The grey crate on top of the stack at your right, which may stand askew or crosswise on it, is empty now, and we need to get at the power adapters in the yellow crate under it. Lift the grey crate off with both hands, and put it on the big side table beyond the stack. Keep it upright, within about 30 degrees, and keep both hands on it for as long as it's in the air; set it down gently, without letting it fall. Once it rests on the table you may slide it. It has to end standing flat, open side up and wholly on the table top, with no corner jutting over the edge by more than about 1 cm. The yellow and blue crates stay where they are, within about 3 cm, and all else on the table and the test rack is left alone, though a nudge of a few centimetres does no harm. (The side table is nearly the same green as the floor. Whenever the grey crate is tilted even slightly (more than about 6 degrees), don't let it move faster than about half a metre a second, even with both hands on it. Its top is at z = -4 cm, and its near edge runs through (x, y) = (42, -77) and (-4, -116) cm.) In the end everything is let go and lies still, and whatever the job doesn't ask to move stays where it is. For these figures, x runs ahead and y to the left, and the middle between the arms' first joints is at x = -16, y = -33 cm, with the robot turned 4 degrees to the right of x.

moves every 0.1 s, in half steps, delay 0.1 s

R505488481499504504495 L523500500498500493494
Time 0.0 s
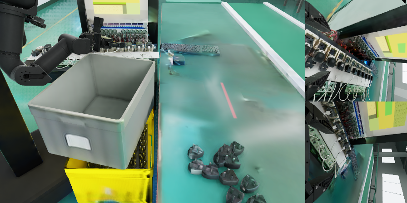C536 R457621561557529577580499440108e363611448 L326616621575554538545501411108e238585525

R510476462498508509495 L544500500497500487494
R515470443500512510489e505490475 L561498498495502483489e495516535
R516478436500514513491e505488468 L568498496494502482491e490512544
R516490426496516512487 L569498494494504485488
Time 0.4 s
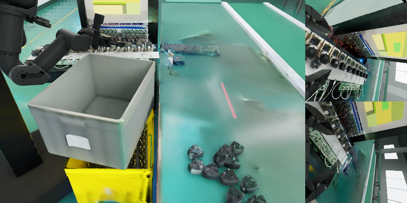C536 R458617555559532574577504437103e363610447 L334616621579549537545495411102e238587528

R516492423498516512491 L572496491493504484491
R512494428498514512494e489488476 L569494491494502485494e503520541
R511498426497516510491e495484468 L568494489494504485491e499514546
R512500422495516509493 L569494484494506485493
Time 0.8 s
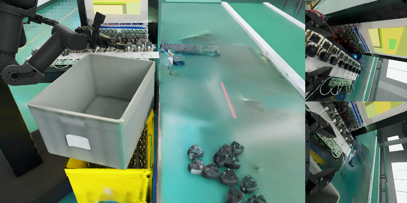C536 R460616541563539568570511429090e361608444 L348615620584541534543487410090e239592536

R508502427497514510495 L565492486494504488495
R509500425497516510491 L566488482494506488491e514522543
R509500422497516510493e490482471 L569488479494508488493e512520546
R508500427498516509494e494478459 L563492479495508491494
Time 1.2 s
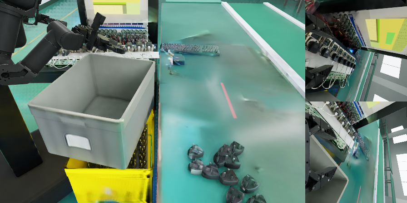C536 R462616526566546559560515421081e357607441 L362613616590534528537479409081e243597544

R509506422494514508491 L564488478495506491491
R505506421495514509493 L564486475495508491493
R505502424497516507495e483478471 L563486473495508491495e524520534
R502502424497516507500e483468458 L561486472496508492500e524518537
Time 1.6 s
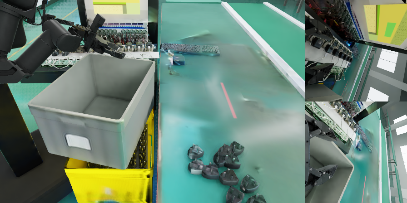C536 R463617511568551552551517416072e355603436 L375610611593529523530473409072e248603550

R500508420494514508500 L563486466496510492500
R503508423495514506500 L560486467496508492500
R500506423497516507500e477462461 L557488464497508495500
R497506421497516507500e478452451 L557488461498510496500
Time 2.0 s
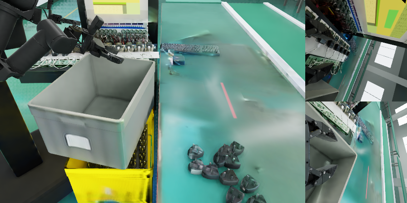C536 R463617499570555545543518411072e352599431 L386608606595525517524470408071e254606555

R496510422492514507500 L556486463498510496500e533516532
R495510424494514508500 L553488460498510496500e533514532
R495506424495514506500e476448460 L553488453498512496500
R496506422495514506500e475438454 L551488456498510499500
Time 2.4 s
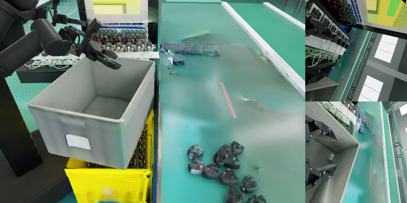C536 R462618483572559536531518407072e346591424 L398605597597522509516467407071e262610560

R490510423494514508500 L549490455500510500500
R493506420493514505500 L549488449501512498500
R494504425493514505500e475446474 L546492450500512500500
R494504425495514506500e477438468 L543494447500512500500e534506528
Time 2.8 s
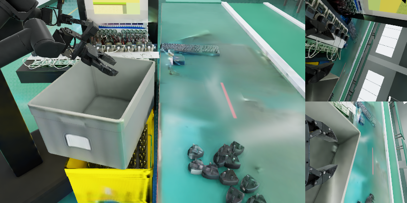C536 R461618468573563527521516404072e341582419 L407603587598521501509467406071e270612564

R490508423495514506500 L544494443503512500500e533504532
R491504426493514505500 L540496445504512501500
R489502427495514503500e476448485 L537498442505514504500
R490502423495514503500e478440482 L535502438505514504500
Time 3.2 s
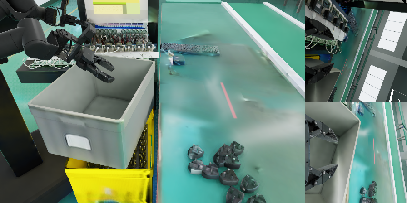C536 R460619454573566518512514402072e337573415 L415602576597522494501468405071e277614568

R485508423494514508500 L532502441505512504500
R488504426493514505500 L529510439506512505500
R490502423493514502500 L529512436509514505500e536498529
R489502427495514503500e483450492 L523516436509514508500e533496532
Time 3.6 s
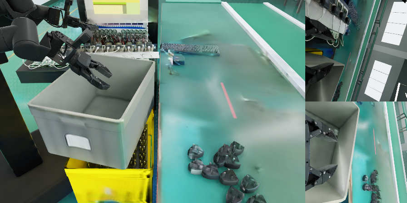C536 R458620440572569509502511401072e333564413 L421604564596526486493472404071e284614570

R489500427495514503500e487442487 L518522440512514507500
R485506423492514504500 L515528437514514509500
R487504427493514502500 L512530438514514509500
R487502427493514502500e491460495 L507536444517514511500
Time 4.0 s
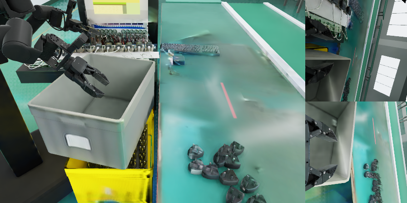C536 R456620426571570499492507401072e330557413 L425608552592532479485480403071e291614575

R488502429493514502500e495454493 L502544453518512512500
R484508433493514505500 L501540457518510509500e525492526
R491506460496508502500 L500526472511508506500e517492524
R495506468497506500500 L497524485509506505500
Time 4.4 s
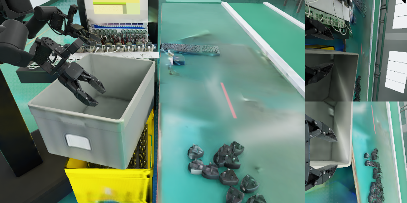C536 R453620413570571490482503402072e329551412 L425616543588541476479489403071e296613578

R495510468497506500500e503466493 L495526491511504506500
R495512468497506500500e509458489 L494530488511504506500
R489516476496504502500 L496522492509504505500
R492512481 L497518495507502503500
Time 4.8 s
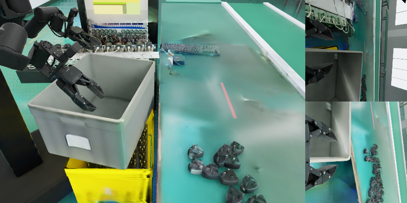C536 R453622407570570486478501402072e330547411 L424620540586546476476495403071e297612580

R496508486499504502500e510472490 L497514497506502502500
R499506486e516462487 L497514497e506492518
R494510488 L498512499505502504500e508492519
R494508488499502502500 L498512499505500504500
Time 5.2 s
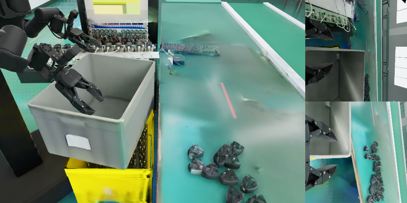C536 R452623404569570483476501403072e331543410 L424623539585548476475497403071e298611582

R498504490 L499508494504502501500
R498504490497502500500e518464491 L498510496
R501502493e518464491 L498506499
R494508498 L500504500
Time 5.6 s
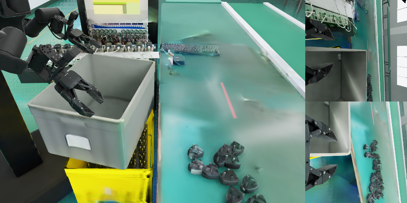C536 R452624402569570482475500403072e332540409 L424624539584549477474499403071e299611583

R497504497
hold
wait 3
R508520499 L500514500502500501500
R518542499 L500530503
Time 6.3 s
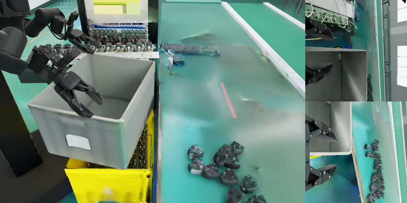C536 R452625401569570481475499403072e334539408 L424625539584549477474500403071e299611583

R526560503503500500486 L499542504500500503486
R527564504503500500486e546530481 L498548506500500503486
R517554504503500500470e539516483 L499540502500500503470
R505544504502500501476 L496532499500500503477
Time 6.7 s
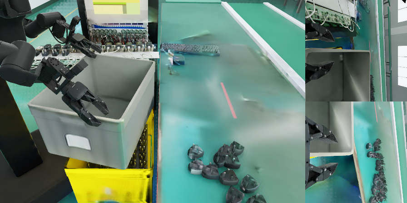C536 R457636401569570482475499403058e340545406 L424632540584550477474500403058e297610584

R500524500500502500460 L497514497500500500460
R503508503500500500460 L497508500500500500460
R503500503500500500466 L498504499500500500466
R502500501500500500483 L498504499499500502483
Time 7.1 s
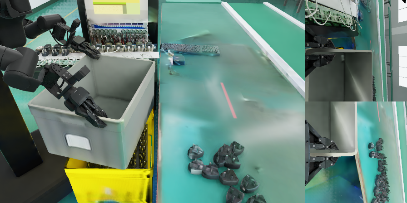C536 R457640401569570481475499403015e342547405 L424635540584550478474501403015e296610584

R500500500500500500489 L498504496499500502488
R500500500500500500489 L497504497499500502488
R500500500501500498489 L497504497499500502488
R502486501 L497490497
R502474501 L498478496
R514450501500498500490e513450493 L498452496500498500490
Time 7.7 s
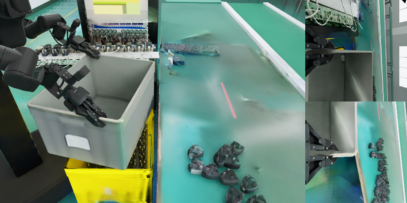C536 R456640401568571482474499403012e342545405 L424635540583551478474500403012e296611583

R532430505500494497490e522438489 L501430496500496497490
R552420512499488494490 L507414495501490493490
R561420513498486493490 L507414495499488492490
R562424512498486496490 L502418491498488493490e533506465
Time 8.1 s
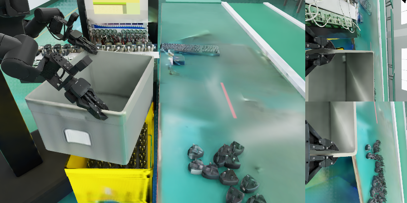C536 R461629401568572484478500402013e346536403 L422625539583553482478500402013e300612579

R561426513500486497490 L500418490498488496490e540504463
R561424513499486494490 L503416490499488494490
R563424515499486494490 L505416491498488493490
R561426513500486497490 L502420488497488495490
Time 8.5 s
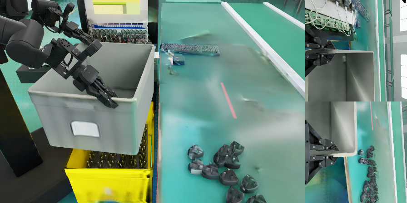C536 R471617403569572490486499401012e352529402 L421613537584553489487501401013e308613571

R560426515500488497490 L501422486497488495490e555478527
R560424515499488494490 L501416486498482496490e568464565
R561424513499486494490 L503412484497482497490e580454575
R540452511501490496490 L499438492499490502490e557464554
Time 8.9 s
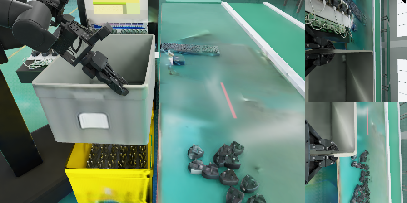C536 R479606405570572495493499400012e358523402 L421603535586551494492501400013e314612569

R519474508 L501470496e530480524
R509488502 L503486497
R510488503 L503488497
R509488505 L503488497
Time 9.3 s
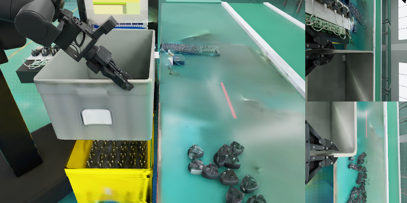C536 R483601406570571498497500400012e361521402 L420597534585552497497501400012e321607575

R509488505 L503488497
R507488503 L503488497
R506492502 L503490497
R503496503 L500494497
R502496501 L500496497
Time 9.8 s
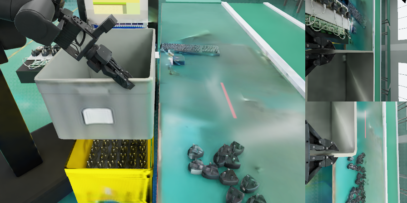C536 R484600407571571498498500400012e361521402 L421596534586552498497501400012e322607576

L500496497
L500496497
L500498497
hold
R513500506 L513498503
R527502514 L525498510
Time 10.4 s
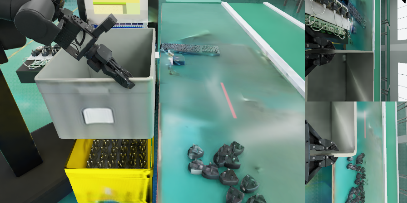C536 R485600407571570498498500400012e362521402 L421596535586551498497501400012e322606576

R547502525 L546498522e522472546
R561500529 L560498528e529462557
R566500536 L566498533
R566502536 L564498532
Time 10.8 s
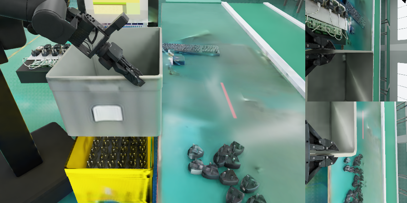C536 R493600410571570498497500400012e369522401 L429595538586551497497500400012e326602582

R566502533 L564498532e530458542
R568500534 L567498531e529452547
R568500524 L569498523
R571502514e568524511 L570500513
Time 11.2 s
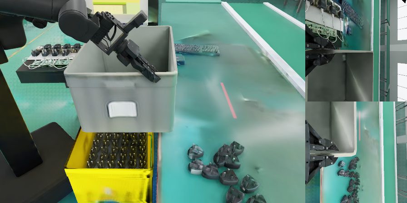C536 R506600416571570498497500400012e383524402 L442596544586551497497500400012e332595589

R572504504e567524516 L573500502e541452516
R574502504 L574498501e544430531
R572500504 L571494501
R564500503 L563496502
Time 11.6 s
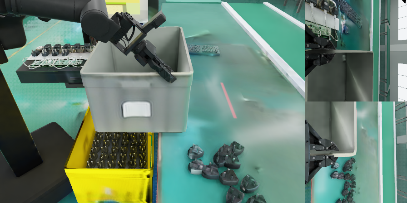C536 R520601418571570498497500400012e396528405 L456597545586552497497500400012e340585593

R547500502 L548496501
R536506503 L537502502
R529512503 L532506502
R525514505 L526508503
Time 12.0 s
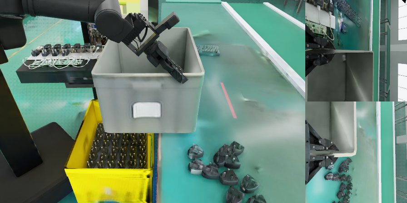C536 R530601417571570498498499400012e406530409 L467598545586552497497499400012e347569598

R515516504 L517508504
R506516505 L511506506
R503516503 L507504503e500504497
R502512501 L506500502e500506497
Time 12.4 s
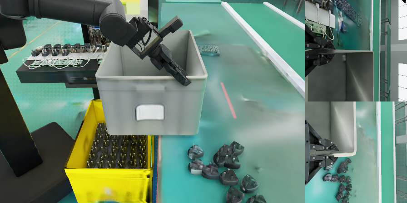C536 R533604417571570498498499400012e408531410 L469601545585552497496500400013e349560600

R502510504 L507498503
R500510503 L507500503
R500512503 L507500503
R500514503 L506500505
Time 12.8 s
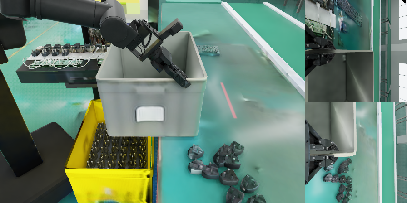C536 R533606417571570498498499400012e409532410 L469603545585552497496500400013e349560600

R500510503 L505500504
R499508502 L505498504
R497508503 L505498504
R497508503 L505498504
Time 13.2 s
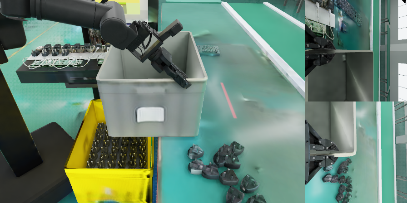C536 R533606417572570498498500400012e409532410 L469603545586551497496500400013e349560600

R497508503 L505498504
R497508503 L505498504
R497508503 L505498504
R497508503 L505498504
R497508503 L505498504
R497508503499500502529 L505498504
R497508503499500502529 L505498504
R494512501499500504525 L503498505
R493512497499500504510 L503498505
R495508496 L503498505
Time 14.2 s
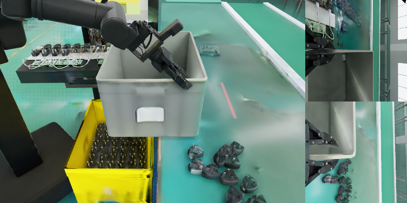C536 R534607418572570498498500400038e409532411 L469603545586551497496500400013e349560600

R497506497 L502498504
R497504497 L502500504
L502500504
R484482500 L502500504
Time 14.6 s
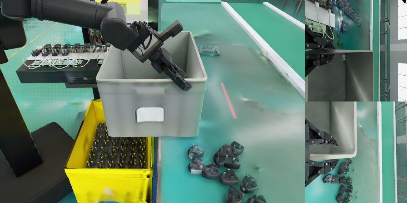C536 R533607418571570498498500400040e409532410 L469603545586551497496500400013e349560600

R470462499
R462446500
R458442502
R452448512502500501512
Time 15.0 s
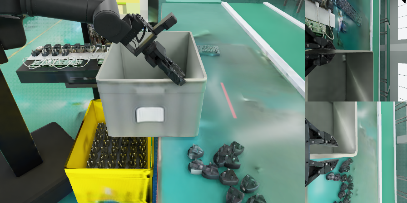C536 R527601418571571498498499400040e403529408 L469603545586551497496500400012e349560600

R448454520500500503512
R445472536499500507521
R446486544501500511516
R445492548500498513510e484504495
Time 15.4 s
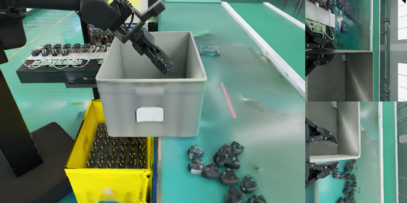C536 R517594421568573497496499400053e396526405 L469603545586551497496500400012e349560600

R444492544500498513515e485506493
R446490551501498511513
R447492547501500511510
R447494547501498511515
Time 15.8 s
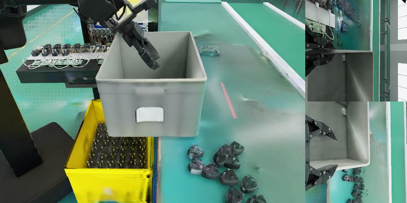C536 R506593431561579498497499400071e393526404 L469603545586551497496500400012e349560600

R444496544500498513513
R444496544498500512509
R444498544498500512500
R445498546500498513500
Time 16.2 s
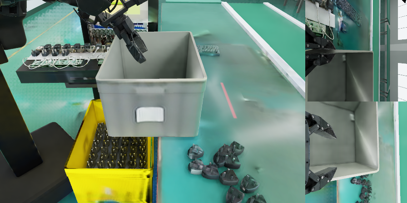C536 R493592442553585498497500400086e391524404 L469603545586551497496500400012e349560600

R446496544500498513500
R443496542498500512500
R442498540500500510500
R442500540500498510500e490504497
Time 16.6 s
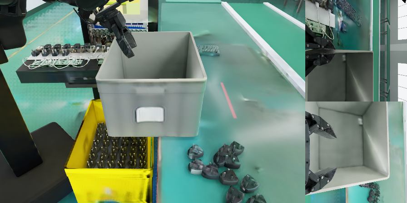C536 R483592450546589498497499400086e390522404 L469603545586551497496500400012e349560600

R441502537499500507500e488506496
R440502542501500506500
R437502539501498506500
R440500539501498506500
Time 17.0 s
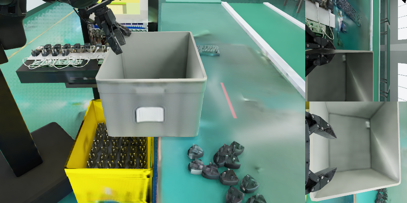C536 R469592459539592498497499400086e387522403 L469603545586551497496500400012e349560600

R440500539499500507500
R440502539499500507500
R439504538501500506500
R437502536501500506500
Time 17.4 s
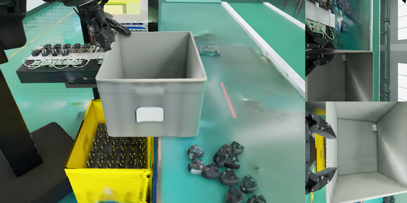C536 R457593467535594498497499400086e386521403 L469603545586551497496500400012e349560600

R439502538499498507500
R443506539498498506500
R443510542501498506500e509484508
R459534538e522484510
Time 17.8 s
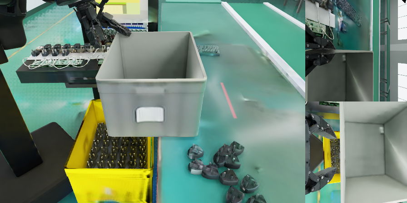C536 R445593474530595499497499400086e386520404 L469603545586551497496500400012e349560600

R479554529
R489568527
R495572525
R512560517
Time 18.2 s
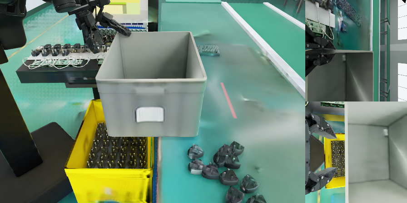C536 R442603481531595499498500400086e393519406 L469603545586551497496500400012e349560600

R524546512
R536524503
R534512499
R524504499 L500498500500498500529
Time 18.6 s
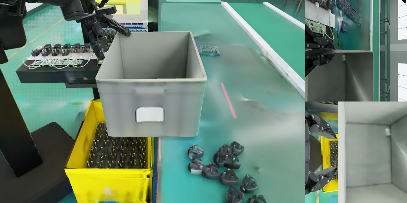C536 R447611483529596499498500400086e401522408 L469603545586551497496500400012e349560600

R513502500 L500498500500498500529
R511500499 L498506499500500500525
R508500499 L497512497502500501510
R521500499 L490488497
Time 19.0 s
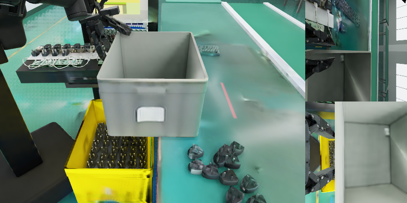C536 R450611483529596499498499400087e403522409 L470601545587550497497500400039e349560600

R534500499 L484460497
R555498498 L479436501
R571496498 L473434504
R582496497 L477448502
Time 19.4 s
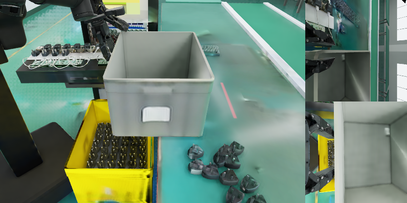C536 R454612483528596499499499400087e405523410 L467595545586551498497500400040e349558602

R585496497 L483460502
R579496497 L484470500
R578496496 L492482501
R579498497 L497494500
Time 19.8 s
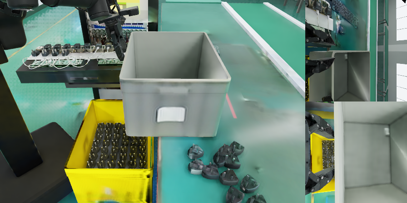C536 R471611482528596499499499400087e413527414 L463587545586550497497500400040e347554605

R578498496
R578496496
R578498496
R578496496
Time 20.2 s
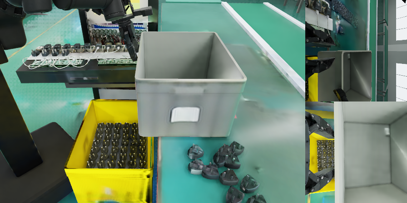C536 R485612482528596499499499400087e420531418 L462586545587550497497500400040e347554605

R578496496
R581498496
R578496496
R577494498 Le500486503
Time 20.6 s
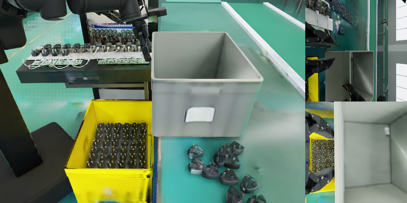C536 R498612482528596499499499400087e426536424 L462586545586550497497500400040e347554605

R578494499 Le500486503
R575494499
R561494501
R548494501
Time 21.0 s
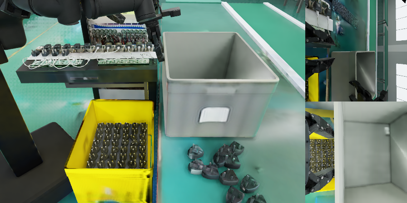C536 R513612481529596499499499400087e433541434 L462586546586550498497501400040e347552605

R516490500
R492484501
R472470500
R462464500
